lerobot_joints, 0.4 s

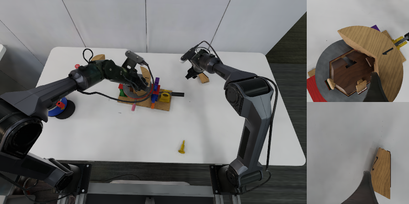R joints 15 126 -91 -39 41 4, 513 -253 99, 44 -26 -86, 49 -73 47, 60. L joints -30 99 -68 -25 31 27, 360 46 207, 36 -45 -81, -64 -76 14, 48. Camera -12 3 765, 44 -2 -90, 0 -100 2
{"right_j1.pos": 15.3, "right_j2.pos": 126.4, "right_j3.pos": -90.9, "right_j4.pos": -38.6, "right_j5.pos": 40.8, "right_j6.pos": 4.0, "right_grip.pos": 61, "left_j1.pos": -29.5, "left_j2.pos": 99.2, "left_j3.pos": -67.6, "left_j4.pos": -24.8, "left_j5.pos": 31.1, "left_j6.pos": 26.9, "left_grip.pos": 48}

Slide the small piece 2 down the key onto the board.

{"right_j1.pos": 16.2, "right_j2.pos": 130.8, "right_j3.pos": -99.3, "right_j4.pos": -35.6, "right_j5.pos": 53.9, "right_j6.pos": 6.6, "right_grip.pos": 62, "left_j1.pos": -29.5, "left_j2.pos": 99.2, "left_j3.pos": -67.6, "left_j4.pos": -24.8, "left_j5.pos": 31.1, "left_j6.pos": 26.9, "left_grip.pos": 49}
